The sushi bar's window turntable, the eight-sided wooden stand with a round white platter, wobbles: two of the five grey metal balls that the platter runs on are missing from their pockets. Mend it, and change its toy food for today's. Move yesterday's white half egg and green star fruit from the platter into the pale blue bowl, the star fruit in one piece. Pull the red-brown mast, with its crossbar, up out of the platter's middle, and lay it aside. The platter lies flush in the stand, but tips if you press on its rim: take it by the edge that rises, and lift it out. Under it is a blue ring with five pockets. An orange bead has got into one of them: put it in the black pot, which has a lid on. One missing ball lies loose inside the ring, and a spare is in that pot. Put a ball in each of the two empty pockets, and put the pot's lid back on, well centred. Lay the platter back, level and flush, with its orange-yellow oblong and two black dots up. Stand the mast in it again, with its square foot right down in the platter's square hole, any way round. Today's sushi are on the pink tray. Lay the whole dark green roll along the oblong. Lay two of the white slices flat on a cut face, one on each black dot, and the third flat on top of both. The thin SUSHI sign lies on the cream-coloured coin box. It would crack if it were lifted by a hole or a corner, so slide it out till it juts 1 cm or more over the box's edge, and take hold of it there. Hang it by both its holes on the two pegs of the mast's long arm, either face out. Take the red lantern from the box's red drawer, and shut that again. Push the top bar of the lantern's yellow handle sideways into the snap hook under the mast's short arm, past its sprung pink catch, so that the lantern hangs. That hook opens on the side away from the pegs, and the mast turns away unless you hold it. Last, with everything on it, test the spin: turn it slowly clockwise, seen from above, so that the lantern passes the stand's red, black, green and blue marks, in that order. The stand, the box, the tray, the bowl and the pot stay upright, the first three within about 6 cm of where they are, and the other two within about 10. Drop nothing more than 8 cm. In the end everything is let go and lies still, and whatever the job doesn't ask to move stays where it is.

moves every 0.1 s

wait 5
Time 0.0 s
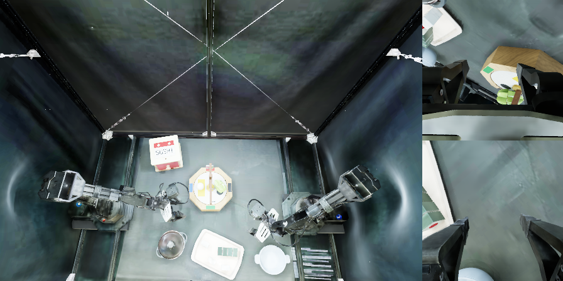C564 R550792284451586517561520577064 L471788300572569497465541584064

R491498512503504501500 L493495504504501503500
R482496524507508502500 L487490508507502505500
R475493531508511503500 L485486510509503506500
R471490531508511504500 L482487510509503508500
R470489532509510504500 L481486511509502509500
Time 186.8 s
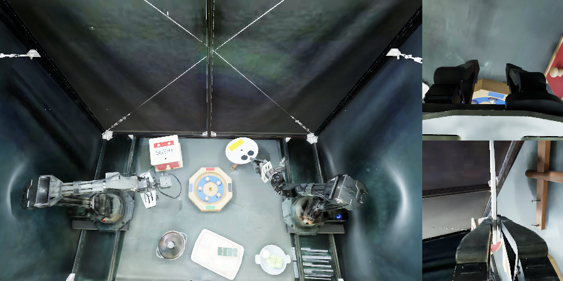C564 R553779362447532579521595476005 L440774316519598505471501596034

L497508500500500503500
L496509499499499504500
L496509499499499504500
L496508499500500504500
L496509499499499504500
L496509499499499504500
L497509499499500503500
L497509499499500503500
L496509499500500504500
L497508499500500503500
L496508499500500503500
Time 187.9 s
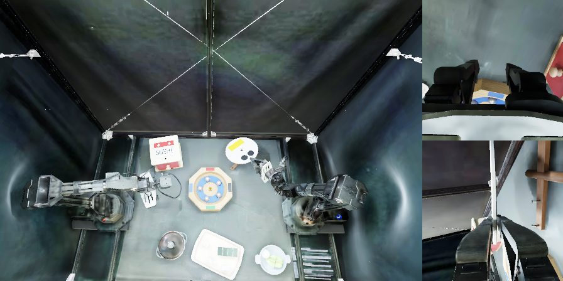C564 R553779362447532579521595476005 L440774316519598505471501596034

L496508499499500504500
L496509499499500504500
L496510498499500504500
L497509499499500503500
L497509499500500503500
L496509499500500504500
L496509499500499504500
L496509499499499504500
L497509499499500504500
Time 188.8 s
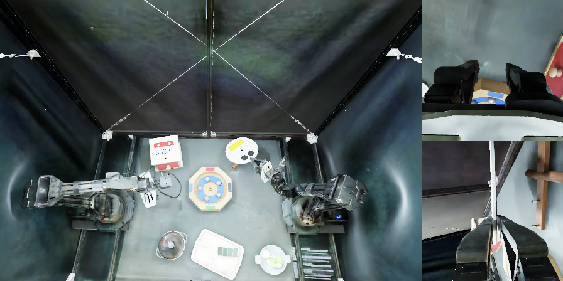C564 R553779362447532579521595476005 L440774316519598505471500596035

L497509498499500504500
L497509498499500504500
L497508499499500503500
L496509499499500503500
L497509498500500504500
L497509499500500504500
L497508499500500503500
L496509499499500504500
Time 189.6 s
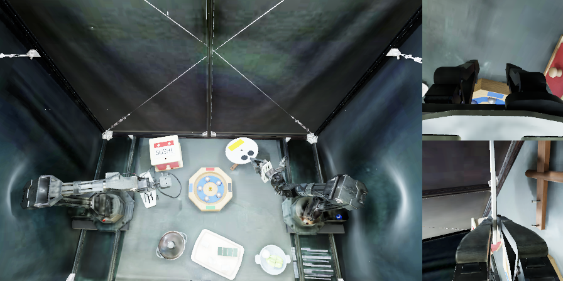C564 R553779362447532579521595476005 L440774316519598505471501596035

L497509499499500504500
L497508498499500503500
L497508499499500503500
L496509499499500504500
L497508499500500503500
L496509499500500504500
L497509499500500504500
L497509499500500503500
L497508499499500503500
L497509499499500503500
R490501489500496500497 L497509499499500504500
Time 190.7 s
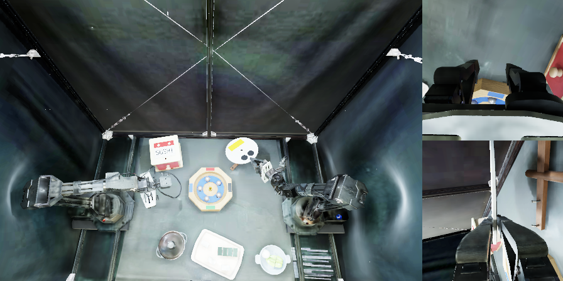C564 R553779362447532579521595476005 L440774316519598505471501596035

R480502477500493501497 L496509499499500504500
R471502468500490501497 L497508499500500503500
R478501477500492500497 L496509499500500504500
R479500478501493500497 L496509499500500504500
R477499477501493501497 L496509499499500504500
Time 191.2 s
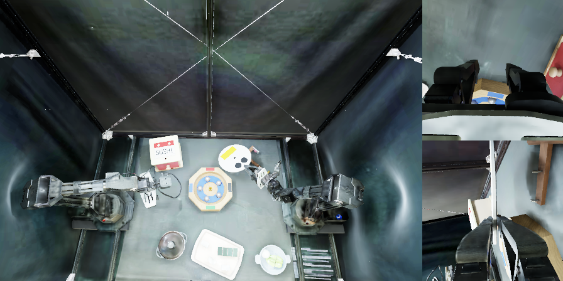C564 R544780352438532572523595478005 L440774316519598505471500596035

R470499469501491501497 L496509499499500504500
R478499478501493501497 L496509498499500504500
R480499479501494501497 L497509499500500503500
R477500476501494501497 L497509499500500503500
R471500468501492502497 L496509499499500504500
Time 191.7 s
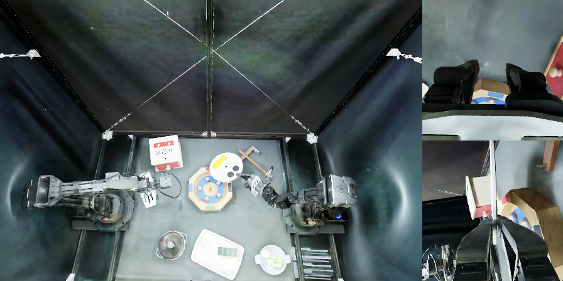C564 R534780340430531565524595481005 L440774316519598505471500596035

R480499477501494502497 L497509498499500504500
R480498479501496502497 L496509499499500504500
R477499477501496502497 L496509498499500504500
R471499468501494502497 L496509499500500504500
R480498477501495502497 L497509499500500503500
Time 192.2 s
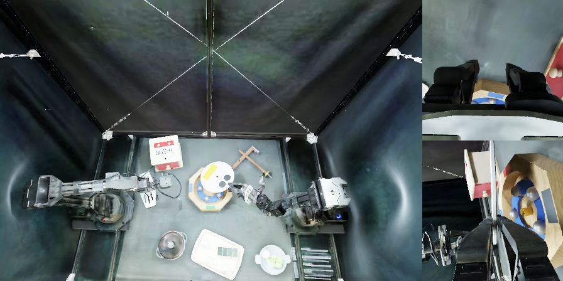C564 R524780329424528559523596483005 L440774316519598505471500596035

R483500481500497502497 L497509499499500503500
R484502483500498503497 L497509499499500503500
R482502480500498503497 L496509499499500504500
R484501481500497503497 L496510499500500504500
R490505489 L497508499500500503500
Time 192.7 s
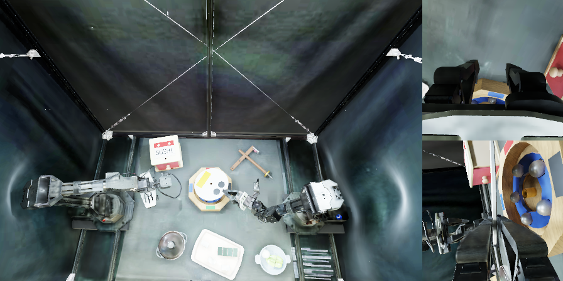C564 R517782322422527556522596484005 L440774316519598505471500596035

R494508495 L497508499499500504500
R496508498 L496509499499500504500
R498507497 L496508499500500503500
R497504496 L497508499500500503500
R497503496 L496509499500500504500
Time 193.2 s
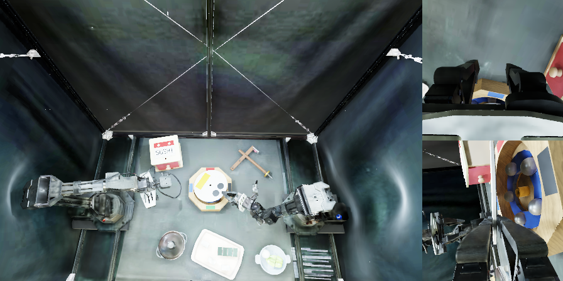C564 R517786321422526556521596484005 L440774316519598505471500596035

R497502497 L496509499499500504500
R499501499 L496509499499499504500
R501499501501499500497 L497509499499500504500
R501497502 L497509499499500503500
R502499502 L497509499499500503500
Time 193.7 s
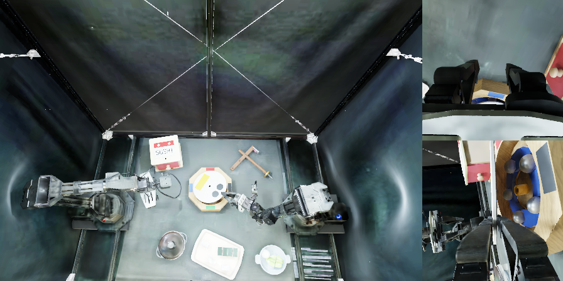C564 R516787320421526555521597485005 L440774316519598505471501596035

R502499502 L497509499500500504500
R502498503 L496509499500500504500
R502498503 L497508499500500504500
R503499503 L496509499499499504500
R502499502 L496509499499499504500
R502499502 L497508499499499503500
R503499502 L497509498499500503500
R503499502 L497509499499500503500
R503499503 L497509499500500504500
R502499502 L496509499500500504500
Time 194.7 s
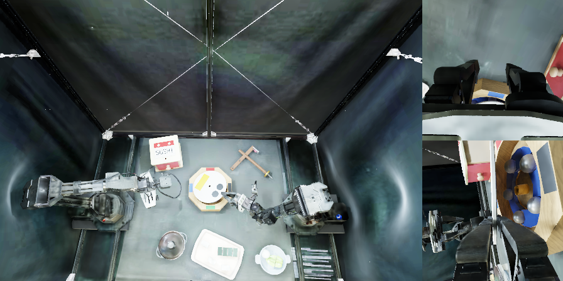C564 R516787320421526555521597485005 L440774316519598505471500596035

R503499503 L496509499500500504500
R503499502 L496509499499499504500
R503499502 L497509499499499504500
R502499502 L496509499499499504500
R503499502 L496509499499500504500
R502498502 L497508499499500503500
R502499502 L497509499499499503500
R502498502 L497509499500500504500
R503499503 L497509499500500504500
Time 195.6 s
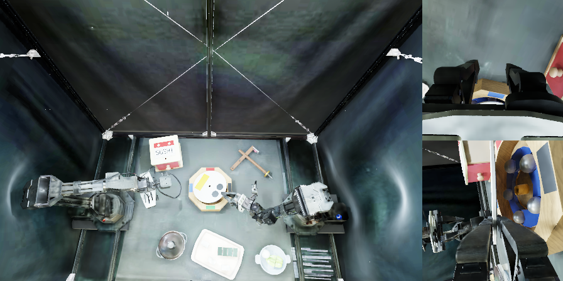C564 R516787320421526555521597485005 L440774316519598505471500596035

R503499502 L497509499499500503500
R503500502 L497509499499499503500
R502498502 L497509499499500504500
R503499503 L496509499500500504500
R502498502 L496509499500500504500
R503499502 L496509499499500504500
R503499503 L496509499499499504500
R503499502 L497509499499499503500
R502499503 L497509499500500503500
R502499502 L497509499499500504500
R503499502 L496509499499499504500
R502499502 L496509499500499504500
R502499502 L497509499500500504500
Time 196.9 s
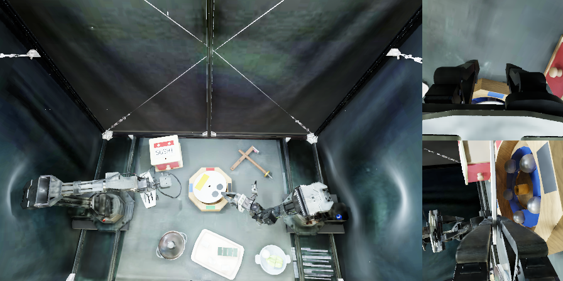C564 R516787320421526555521597485005 L440774316519598505471500596035

R502499502 L497509499499500504500
R503499502 L497508499499500503500
R503499503 L497508498499500503500
R503499503 L496509499500500504500
R502499502 L497509499500500504500
R504504504501502499497 L497509499500500503500
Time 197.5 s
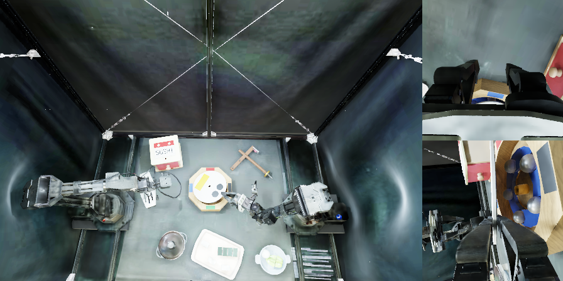C564 R516787320421526555521597485005 L440774316519598505471500596035

R506509505 L497509499499500503500
R506510504 L496509499499500504500
R504509503 L497508499499500504500
R503509502 L496509498499500504500
R503507502 L497509499499500503500
